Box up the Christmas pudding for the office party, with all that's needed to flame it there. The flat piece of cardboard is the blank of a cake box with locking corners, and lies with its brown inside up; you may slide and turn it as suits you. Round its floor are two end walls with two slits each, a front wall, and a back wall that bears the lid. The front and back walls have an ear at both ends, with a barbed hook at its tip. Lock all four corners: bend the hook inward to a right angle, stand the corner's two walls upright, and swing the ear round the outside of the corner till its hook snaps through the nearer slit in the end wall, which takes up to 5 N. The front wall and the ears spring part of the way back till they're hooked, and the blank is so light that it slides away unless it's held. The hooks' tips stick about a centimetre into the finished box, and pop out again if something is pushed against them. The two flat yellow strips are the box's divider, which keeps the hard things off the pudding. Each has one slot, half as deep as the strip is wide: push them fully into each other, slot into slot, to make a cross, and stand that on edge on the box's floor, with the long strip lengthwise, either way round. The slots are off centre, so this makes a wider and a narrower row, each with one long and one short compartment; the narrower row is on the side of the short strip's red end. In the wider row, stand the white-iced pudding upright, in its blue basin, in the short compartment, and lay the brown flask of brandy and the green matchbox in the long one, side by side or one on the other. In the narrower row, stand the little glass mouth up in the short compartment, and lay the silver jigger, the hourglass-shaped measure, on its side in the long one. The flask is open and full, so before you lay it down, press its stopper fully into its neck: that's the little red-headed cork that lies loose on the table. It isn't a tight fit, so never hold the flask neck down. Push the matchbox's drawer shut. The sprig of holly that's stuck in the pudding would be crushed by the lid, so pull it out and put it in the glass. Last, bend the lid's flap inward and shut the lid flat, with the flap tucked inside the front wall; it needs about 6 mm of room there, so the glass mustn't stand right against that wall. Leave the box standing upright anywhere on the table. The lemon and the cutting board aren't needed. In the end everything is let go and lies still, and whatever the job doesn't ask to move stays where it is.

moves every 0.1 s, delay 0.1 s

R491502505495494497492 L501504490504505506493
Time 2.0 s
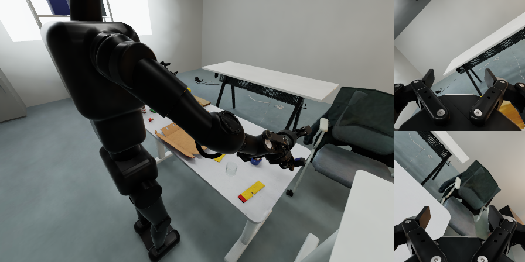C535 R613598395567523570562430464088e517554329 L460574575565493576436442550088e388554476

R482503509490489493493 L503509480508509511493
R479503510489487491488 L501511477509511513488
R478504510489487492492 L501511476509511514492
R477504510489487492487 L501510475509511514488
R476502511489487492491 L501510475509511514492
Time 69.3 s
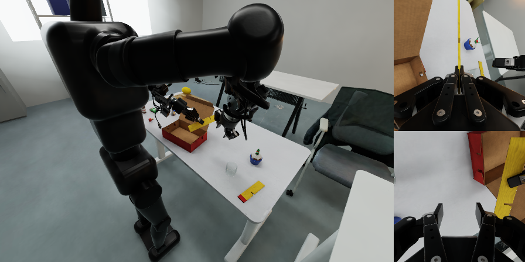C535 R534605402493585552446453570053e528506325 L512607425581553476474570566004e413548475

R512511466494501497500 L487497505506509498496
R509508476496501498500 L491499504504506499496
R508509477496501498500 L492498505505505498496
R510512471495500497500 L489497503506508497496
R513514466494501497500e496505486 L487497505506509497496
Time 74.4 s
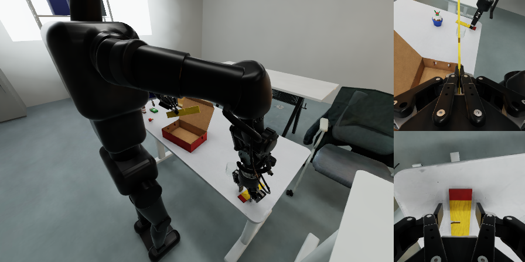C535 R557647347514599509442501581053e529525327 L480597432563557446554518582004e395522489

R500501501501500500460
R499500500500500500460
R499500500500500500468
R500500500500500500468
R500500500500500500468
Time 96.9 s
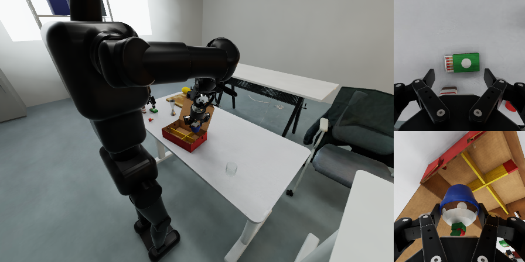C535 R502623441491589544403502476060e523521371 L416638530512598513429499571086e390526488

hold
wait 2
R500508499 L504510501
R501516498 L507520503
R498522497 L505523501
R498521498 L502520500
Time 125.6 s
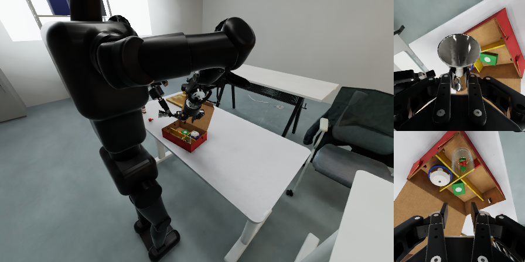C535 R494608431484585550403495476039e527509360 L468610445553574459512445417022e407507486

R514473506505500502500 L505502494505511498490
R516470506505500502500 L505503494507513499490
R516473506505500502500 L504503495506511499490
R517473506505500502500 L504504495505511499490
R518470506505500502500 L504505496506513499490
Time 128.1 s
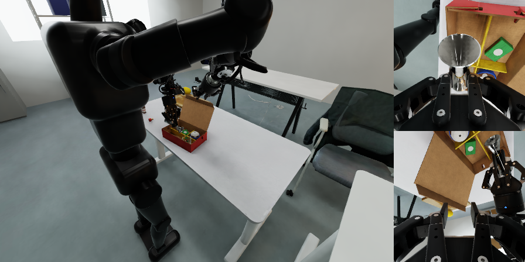C535 R509577437474573564404490473039e528498343 L474623440522589460444478420022e431510473

hold
L499509501
L499518501
L498521499
L499520499
L500512499
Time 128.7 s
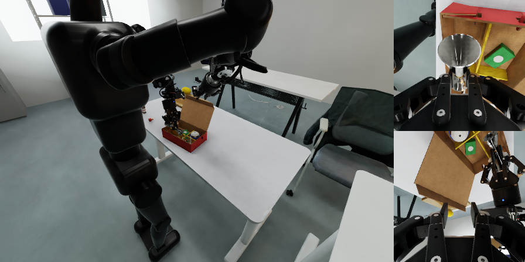C535 R509577437474573564404490473039e528498343 L473629440521589461444478420022e432515473

L501509498e496512503
L503510498e495515504
L502510500497499497490
L502507500496499495490
L500507502495499494490
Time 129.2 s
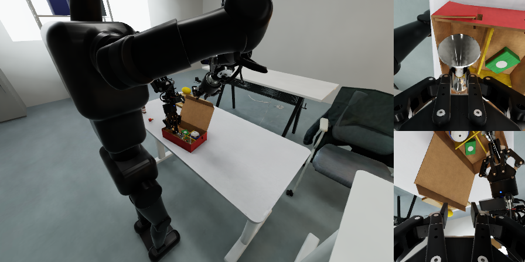C535 R509577437474573564404490473039e528498343 L474634439523588459443478421022e430522474

L500507503494499493490
L498506504496499495490
L498506504496499495490
L499505504494499493490
L498506504496499495490
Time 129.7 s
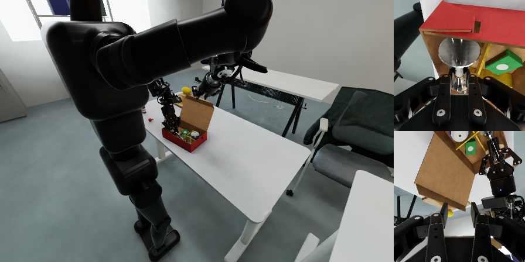C535 R509577437474573564404490473039e528498343 L474637439532581452440478423022e426528476

L499504503
hold
hold
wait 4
L500499501500500500516
L500499501500500500516
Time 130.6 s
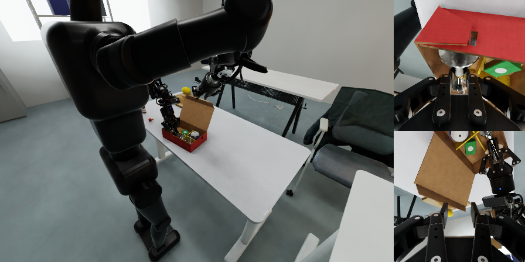C535 R509577437474573564404490473039e528498343 L474638440536578449440478423023e424532477

L500500500500500500514
hold
hold
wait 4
L494494509
L487489519
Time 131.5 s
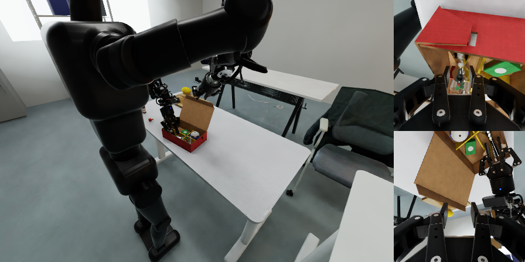C535 R509577437474573564404490473039e528498343 L474638440536578449440478423037e423531477

L486486523501496503500
L488484520502492505500
L490479517503488508500
L490476517504485510500
L488474518505485510505
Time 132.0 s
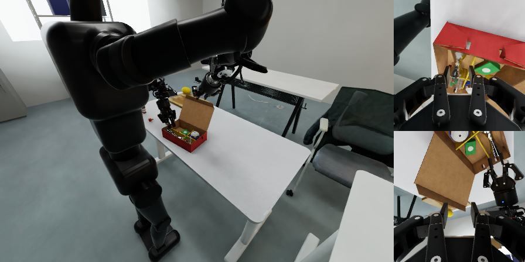C535 R509577437474573564404490473039e528498343 L468631449535582454450475417037e419522482

L485475521505485511505
L482478524504485510505
L481480526504486509500
L486487518503491506500
L486491518502491506500
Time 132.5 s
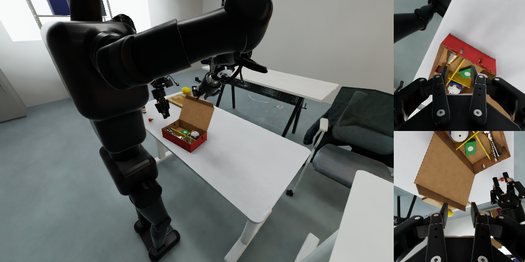C535 R509577437474573564404490473039e528498343 L459620459528591470479475405043e412505484

L479492523503488508500
L482493522503490506500
L482496522502491506500
L477499526503489508500
L479500525503490507500e485498503
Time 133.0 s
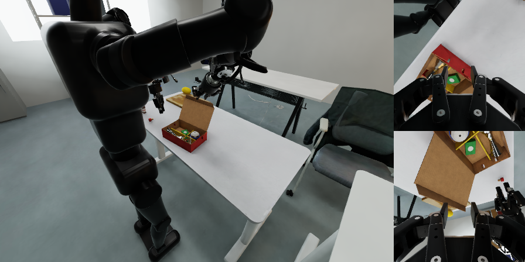C535 R509577437474573564404490473039e528498343 L449616470521595479499479402043e406500485

L480503525503490507506e487501504
L477506527503488507506
L477507525503489507500
L477510524503489508500
L477514525503489508500
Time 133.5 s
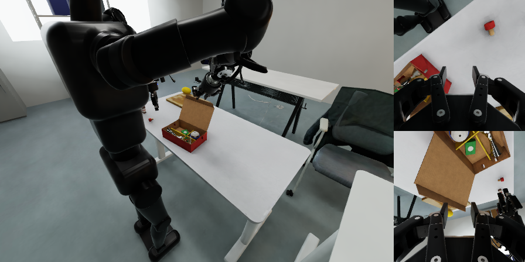C535 R509577437474573564404490473039e528498343 L440618482513598487518485403049e401499486

L479514522502490507500
L481516518502490508500
L483518516503490508500
L485517513502492507500
L489511507501495505500
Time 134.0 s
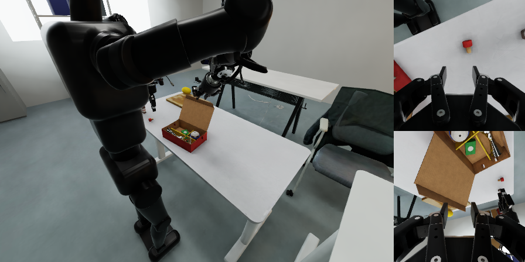C535 R509577437474573564404490473039e528498343 L430626494501600493539494408049e403505487

L494511504501496504500
L496512502501496503500
L497512501500497502500
L497510500500498502500
L497509500
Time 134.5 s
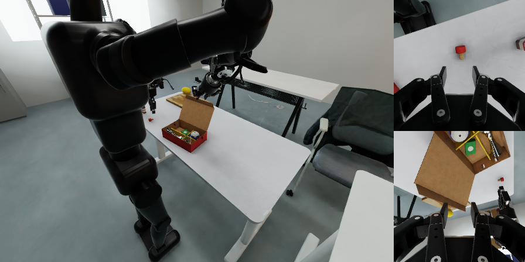C535 R509577437474573564404490473039e528498343 L427631496496600495546497411049e406510487

L498508500500498502500
L498508500500497502500
L498508500
L498505500500499501500
L499502499
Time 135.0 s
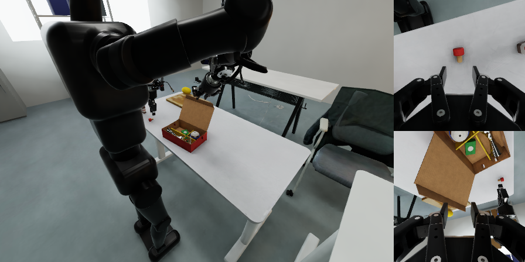C535 R509577437474573564404490473039e528498343 L426635497494600495548499412049e408513487

hold
hold
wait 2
L498510498
L498517497
L498517497
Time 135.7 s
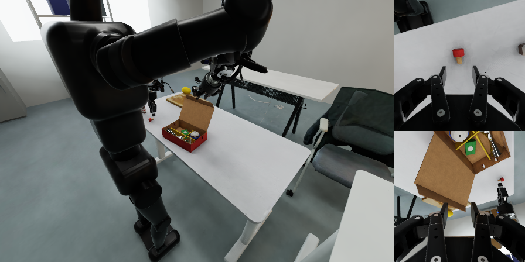C535 R509577437474573564404490473039e528498343 L426637496494600496549499413049e408515486

L499513498500500501496
L499511499
L500509499
L500506499
L500505499
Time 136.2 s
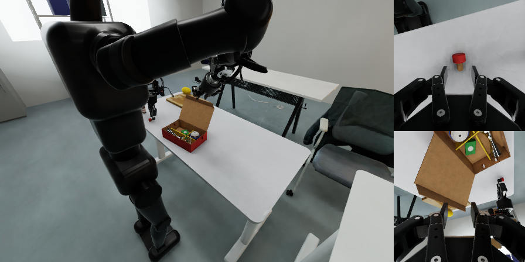C535 R509577437474573564404490473039e528498343 L425643496492600496549500413046e410521486

L500507500
L500508500
L500507499
L500504499500500499460
L501501500500500499460
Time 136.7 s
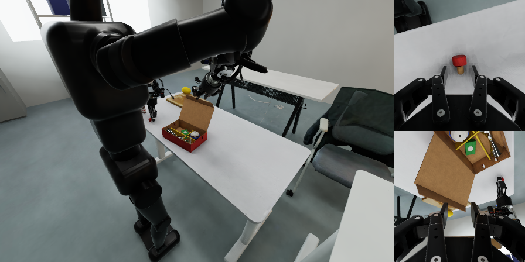C535 R509577437474573564404490473039e528498343 L425646495493600496549500413039e410524485

L500500501500500500468
L499500501500500500487
L499500501500500500489
L500500500500500500489
L500500501500500500489
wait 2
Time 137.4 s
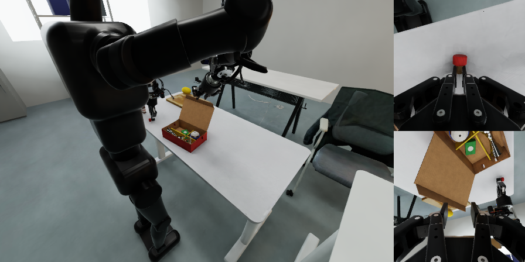C535 R509577437474573564404490473039e528498343 L425646495493600495549499413011e410523485

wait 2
L499486500
L499473500
L501476493496497498490
L501486485491493497490
L499493476487490496490
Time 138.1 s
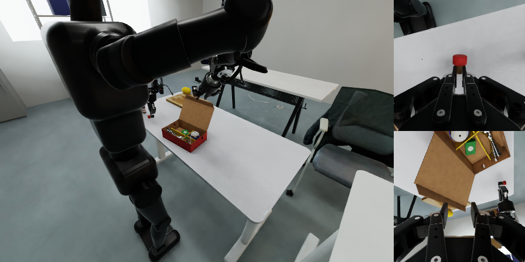C535 R509577437474573564404490473039e528498343 L425639493495599491551495414011e407517487

L500496473486489495490
L499497470485489496490
L500496470485488496490
L502493472485487496490
L503491472485488496490
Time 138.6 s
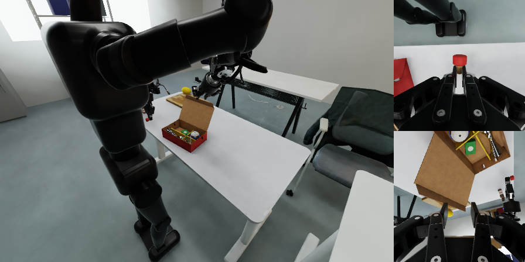C535 R509577437474573564404490473039e528498343 L426636478508593465565469431011e401518488

L505490473486488496490
L506489473486487497490
L507487473485487497490
L508486474485487497490
L510486475485487498490
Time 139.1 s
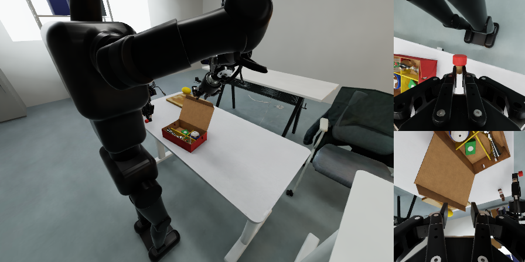C535 R509577437474573564404490473039e528498343 L430630464524581446575449458011e395520489

L511485475485487498490
L513484477486487497490e485507500
L513483478486487498490e483507500
L513483481486486499490
L514483482486486499490
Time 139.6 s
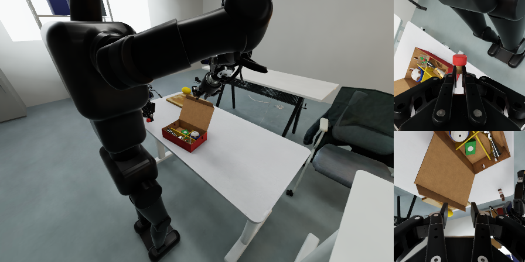C535 R509577437474573564404490473039e528498343 L436623454540565436578439488011e390523489

L516483483485486498490
L517483484485487498490
L518483486486487499490
L520482487486487499490e489507498
L520482489486486499490e488509498
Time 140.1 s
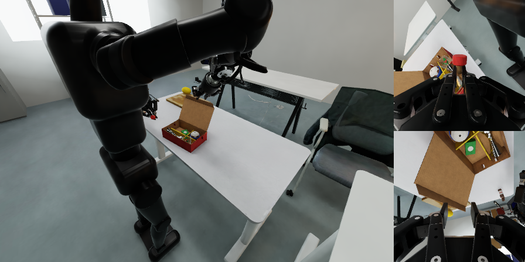C535 R509577437474573564404490473039e528498343 L447613446561545434574438526011e387526488

L518484492486485500490
R495500505500501500500 L519485494486486500490
R490501509499502501500 L522484496486487499490
R486501511499501501500 L522485496486487500490
R486501511499502501500 L522485497487486500490e492510497
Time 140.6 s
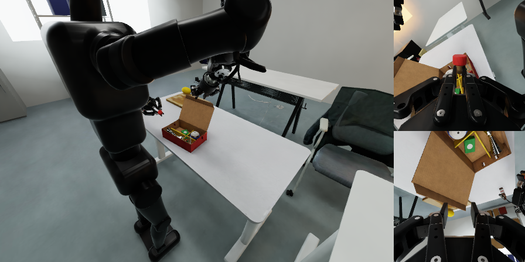C535 R507577439475573564404489475039e528498345 L457605444577529444562448559011e384530487

R486501510499502502500 L522486499487486500490e490511496
R486501510500501502500 L519488502486486500490
R487501511500502501500 L520490504486486500490
R486502510499502501500 L521489503486486500490
R485502510499502502500 L521489504487486501490
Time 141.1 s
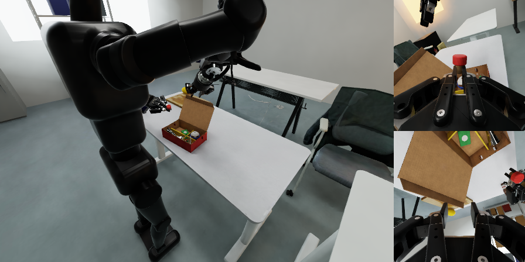C535 R501577445477572565403486480039e527498351 L469598446591517461542465584011e382534486

R486501510 L520490505487487501490e494512495
R486502510499501501500 L519491507487487500490e491515494
R486502511499502501500 L516494510486485501490
R486501511499502501500 L516495510486486501490
R487501510500502502500 L516494509487487500490
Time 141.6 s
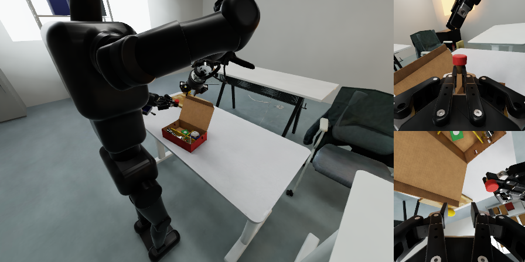C535 R494578450477573565403484484039e526499357 L479594452598511483518487597011e381540484

R493501506 L510496504492492500490e494511494
R494501505499501501500 L507497502493493501490e490511493
R493501507 L505499507492491501490
R492500507500501500500 L506498507492492500490
R495500505 L505498503494495500490
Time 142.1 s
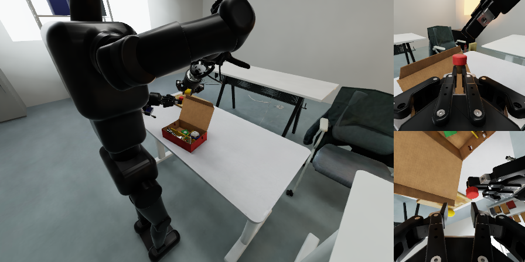C535 R490578454478573565403482487039e525500361 L483592457599510499501502600011e380544481

R495500504500501501500 L504497502495496500490
R495501504 L504498504494495500490e492509494
R495501505 L504498504494494501490e491511492
R495501505500501500500 L502500504494493501490
R495500505500502500500 L502499503494494500490
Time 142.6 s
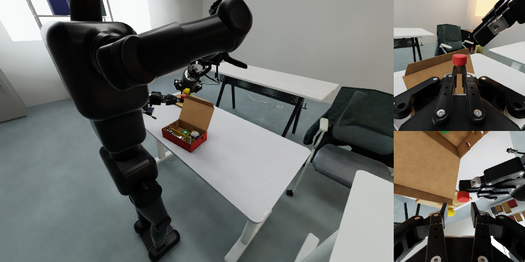C535 R488578456478573565403481488039e524501363 L485591460599511508490511599011e378547479

R496500503 L502499500496498500490
R497500501 L501499498
R499500500 L501499499e497503498
hold
hold
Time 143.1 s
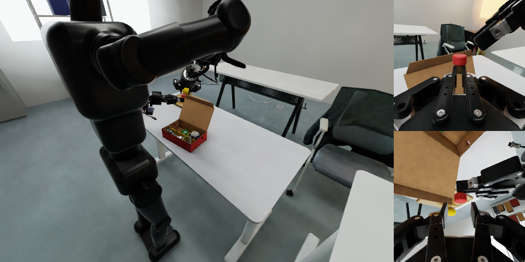C535 R487578457479573565402481490039e523501365 L486591461599511511487515598011e378549478

hold
hold
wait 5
R498506506
R496510510499500500500
R497510509
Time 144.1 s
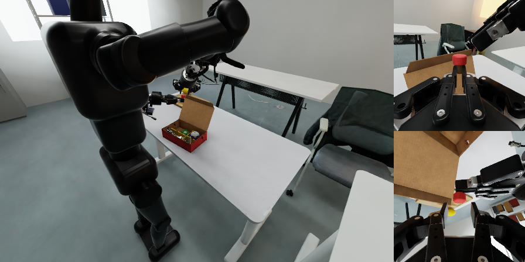C535 R486579458479573565402481490039e523501366 L486591461599511511487515598011e377549478

R498508507
R499508507
R499507506
R500505503
R500505503
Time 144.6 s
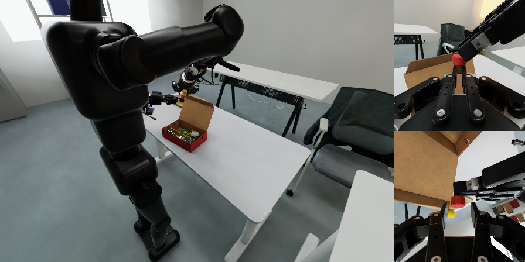C535 R484583462479573565402481490039e521504371 L486591461599511511487515598011e377549478

R500506504
R500507505
R501506505
R501504502499500500461
R501502500499500500461
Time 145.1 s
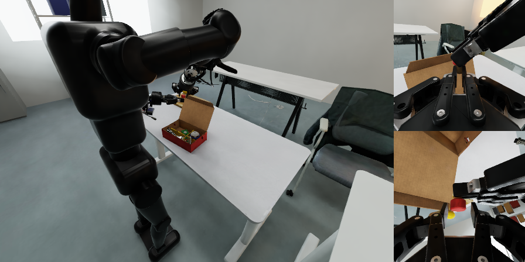C535 R484585464479573565402481490039e521506372 L486591461599511511487515598011e377549478

R501501500500500500475
R500501500500500500477
R500500500500500500477
R500500500500500500477
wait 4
L500499500500500500519
L500499500500500500519
L500500500501500500515
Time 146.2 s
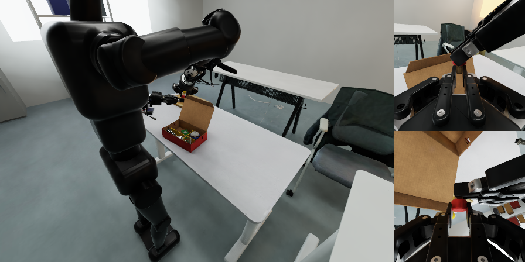C535 R484585464479574564402481490023e521506373 L486591460599511511487515598020e377549478

hold
hold
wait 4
L489499499
L477497497
L470501499499498503500
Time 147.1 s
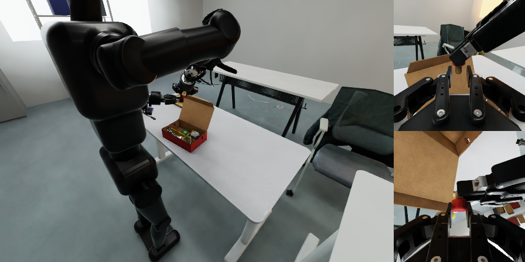C535 R484585464479574564402481490023e521506373 L485590460599511511488514598029e376548478

L470504501499497505500e472494494
L470510507499496506513e471493493
L468517514498495508513
L469517517498495509508
L480509511499496505500
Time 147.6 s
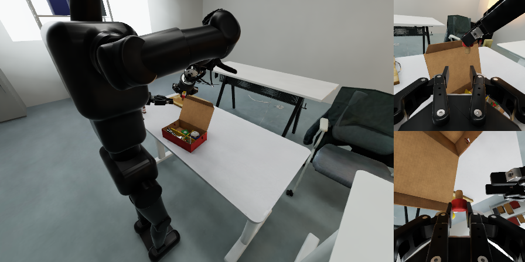C535 R484585464479574564402481490023e521506373 L470594462597519516481515597040e365544476

L480509511499497504507e483493494
L474511514499497504507e481490494
L467516518499496506500
L478511513499497504500
L478510513500497504505
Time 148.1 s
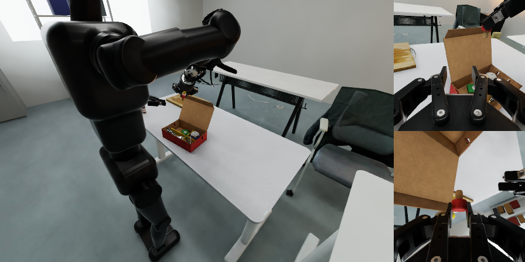C535 R484585464479574564402481490023e521506373 L458600468594528521474515595047e357539475

L473511516499497504505
L468515520499497505500
L478510514500498503500e490492496
L478509514500498503506e490493495
L473511516499497504506
